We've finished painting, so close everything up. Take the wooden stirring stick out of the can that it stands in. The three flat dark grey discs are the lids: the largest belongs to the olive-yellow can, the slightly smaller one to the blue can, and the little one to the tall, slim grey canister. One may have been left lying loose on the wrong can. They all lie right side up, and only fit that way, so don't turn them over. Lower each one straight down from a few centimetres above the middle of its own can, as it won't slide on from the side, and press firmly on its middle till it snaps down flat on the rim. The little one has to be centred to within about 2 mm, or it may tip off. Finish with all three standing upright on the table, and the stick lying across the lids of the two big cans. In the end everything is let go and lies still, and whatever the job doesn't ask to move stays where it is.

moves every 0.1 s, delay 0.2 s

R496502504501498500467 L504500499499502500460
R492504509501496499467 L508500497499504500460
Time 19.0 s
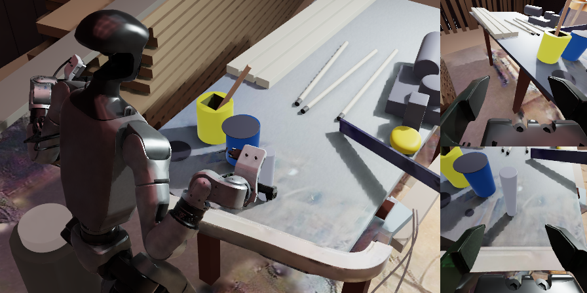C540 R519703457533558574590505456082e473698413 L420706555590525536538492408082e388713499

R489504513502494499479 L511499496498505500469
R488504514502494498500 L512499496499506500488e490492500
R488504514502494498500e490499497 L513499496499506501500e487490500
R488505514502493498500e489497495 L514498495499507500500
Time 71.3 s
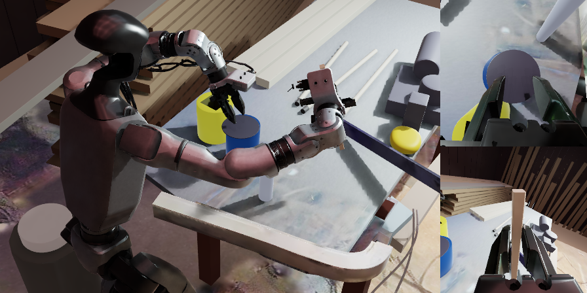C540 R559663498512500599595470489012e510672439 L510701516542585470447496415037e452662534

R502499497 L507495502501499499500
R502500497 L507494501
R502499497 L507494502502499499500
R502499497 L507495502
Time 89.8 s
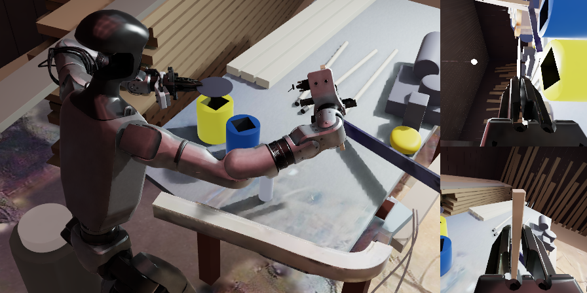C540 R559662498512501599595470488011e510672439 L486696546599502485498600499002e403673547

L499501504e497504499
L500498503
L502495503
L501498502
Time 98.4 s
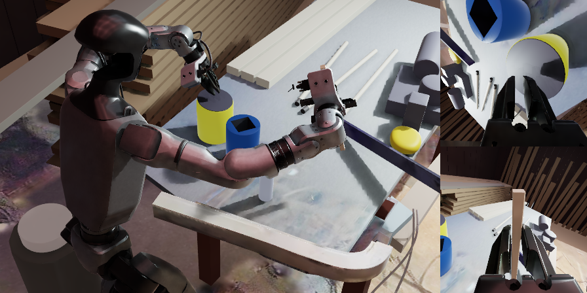C540 R559662498512501599595470488011e510672439 L497702545547587485416549522010e427666549

L500511499500501500500
L497513500500500503500
L493518500500500505500
L491519499500500506500
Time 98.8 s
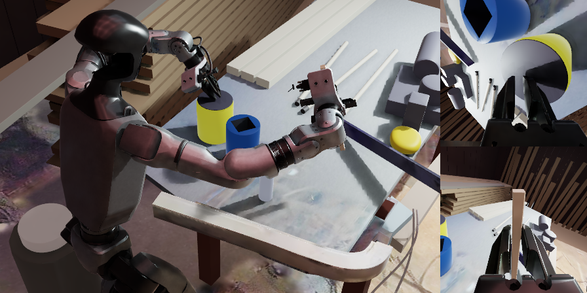C540 R559662498512501599595470488011e510672439 L497705545549586485417551522010e427668549

L489522499500501508500
L486526500500500510500
L483531501500500512500
L480535500500500514500e500514501
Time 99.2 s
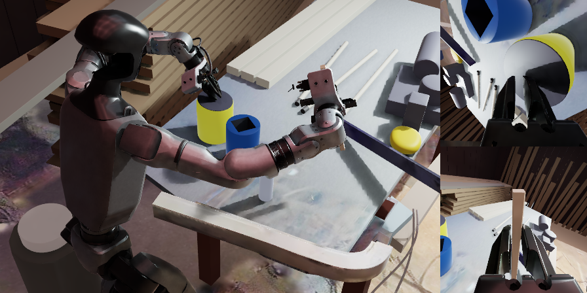C540 R559662498512501599595470488011e510672439 L498705545551585484418553522010e427668549

L479537501500500515500e500515501
L480533502500500514500
L477538502501500516500
L474544501500500518500
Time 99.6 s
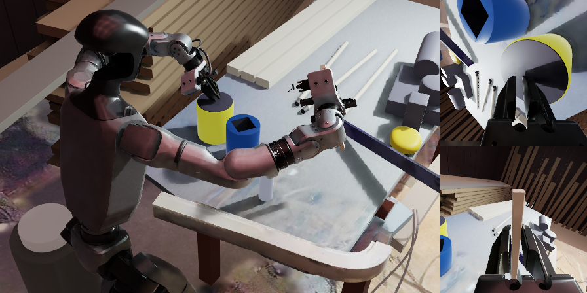C540 R559662498512501599595470488011e510672439 L497707545550585484418552522009e427670549

L472549501500499520500
L469553501500499521500
L466558501500499523500
L466558501500499523500
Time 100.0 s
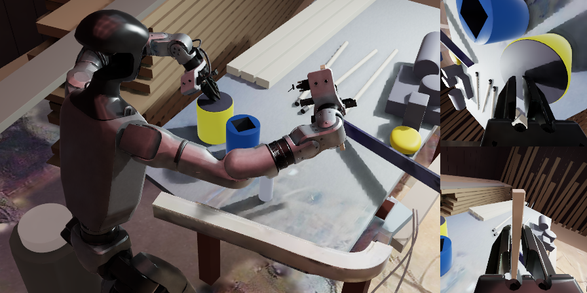C540 R559662498512501599595470488011e510672439 L497707545550585484418552523008e427670549

L467558501500499523500
L467558501500499522500
L467558501500499522500
L467558501499499522500
L470552501500499520500
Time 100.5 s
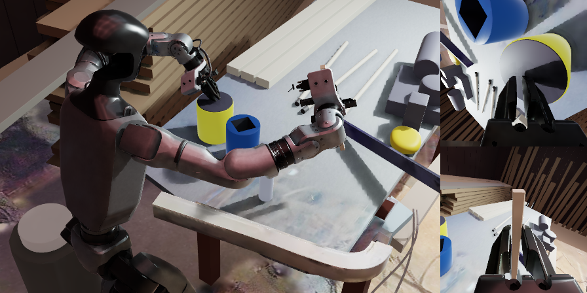C540 R559662498512501599595470488011e510672439 L497707545549586484417551523007e427670549

L473547501500499518500
L476542501500499516500
L478536501500499514500
L479535501500499514500
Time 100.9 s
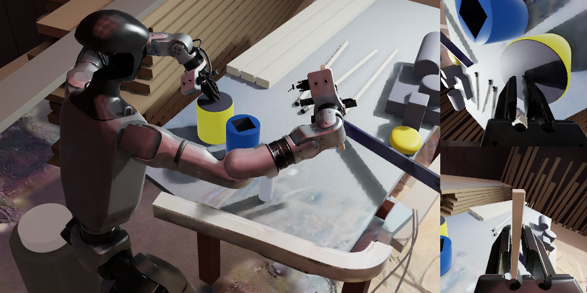C540 R559662498512501599595470488011e510672439 L497707545549586484417551523007e427670549

L482530501500499512500
L485525501500498511500
L488520501500498509500
L490516501500499507500
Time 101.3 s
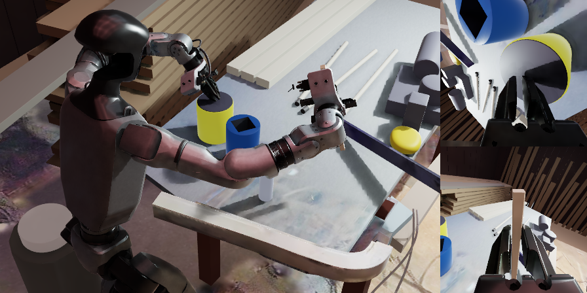C540 R559662498512501599595470488011e510672439 L497707545549586484418552523007e427670549

L491515501500499507500
L493510500500500505500
L495505500500500504500
L497501499500500503500
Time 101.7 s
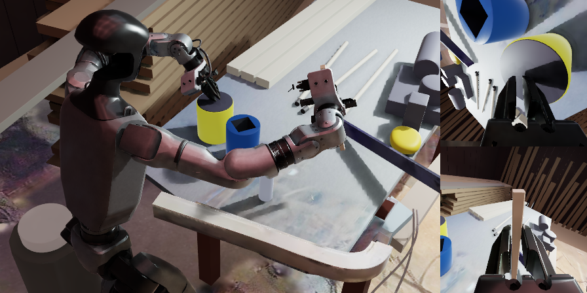C540 R559662498512501599595470488011e510672439 L497707545550586485417552522008e427670549

L499496499500500502500
L501493500500500501500
L503490500500500499500e502503500
L501486499499499497500e497502501
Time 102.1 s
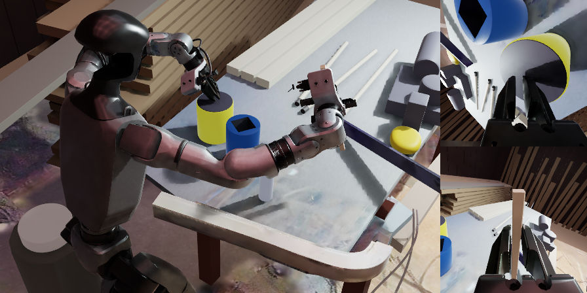C540 R559662498512501599595470488011e510672439 L496706545547587486416550524009e427670549

L498481500499499495500
L496477500500499494500
L495478499500500494500
L495477497499500494500
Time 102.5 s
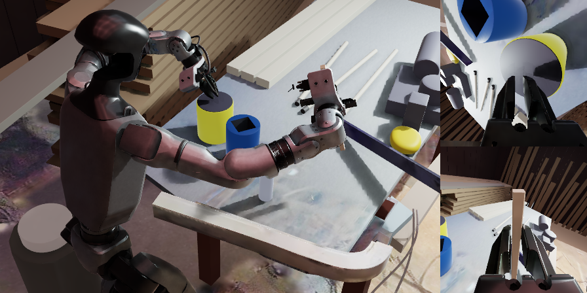C540 R559662498512501599595470488011e510672439 L495704546549586486416551522010e425670549

L495477497499500494500
L498482497499500495500
L495488497499500494500
L491493497498499493500
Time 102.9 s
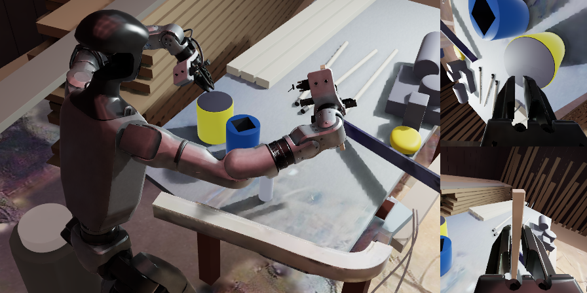C540 R559662498512501599595470488011e510672439 L492699546552584486419554521010e420669550

L487495498498499491500
L487495496498499491500
L487494496499500490500
L487494495499500490500
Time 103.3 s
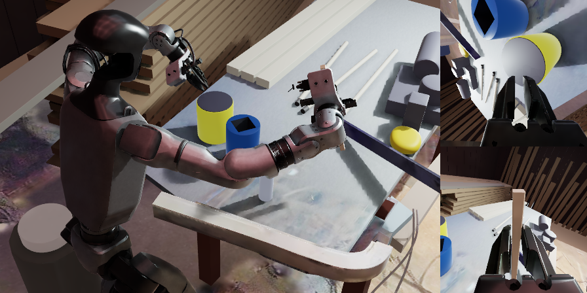C540 R559662498512501599595470488011e510672439 L487699547558580486422560518010e413668549

L492495495499500492500
L492495495499501493500
L490496497499500492500
L486497499499499491500
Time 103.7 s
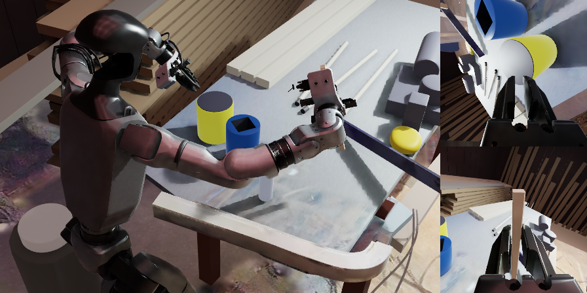C540 R559662498512501599595470488011e510672439 L483699546565575485427566516010e405668548

L486498497500500491500
L487497496500500491500
L487498497500500491500
L490499497499500493500
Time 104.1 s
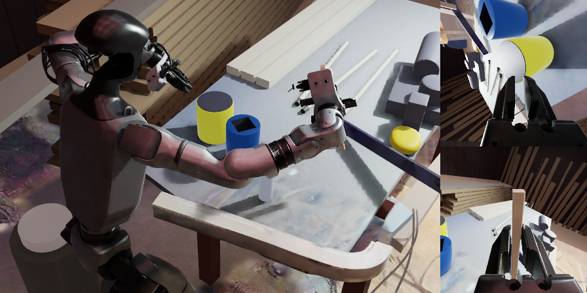C540 R559662498512501599595470488011e510672439 L477699546572569486433573513010e398666545

L489500497499500494500
L488500497499500493500
L485502498499499493500
L485502498499500493500
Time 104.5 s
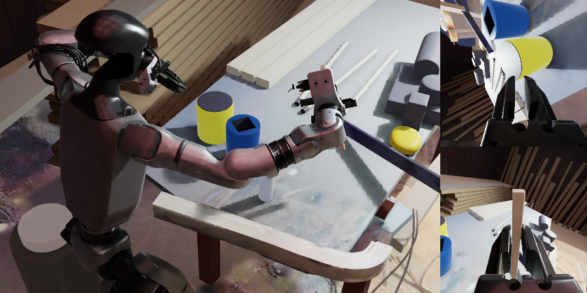C540 R559662498512501599595470488011e510672439 L472699546577562487439578512010e393663541

L485502498499500493500
L484502498498500492500
L488502498498499494500
L488503498498499495500
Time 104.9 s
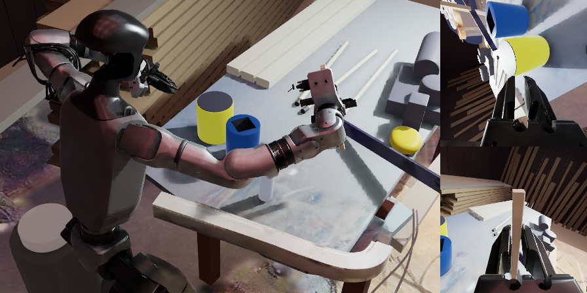C540 R559662498512501599595470488011e510672439 L468700546582557488445582511010e389661538

L487504498499499494500
L483506499499499494500
L483507498498499493500
L484507498498499493500
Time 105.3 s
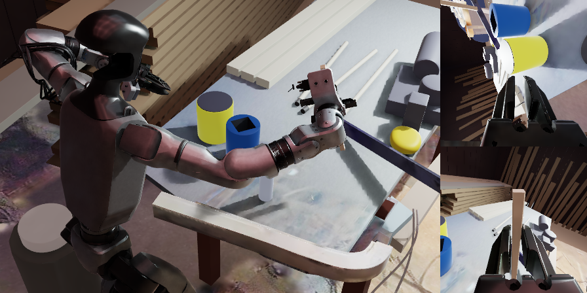C540 R559662498512501599595470488011e510672439 L463701546586550488451587510010e387658535

L483507499498498493500
L486505500499498495500
L486507500499498495500
L487509501499498495500
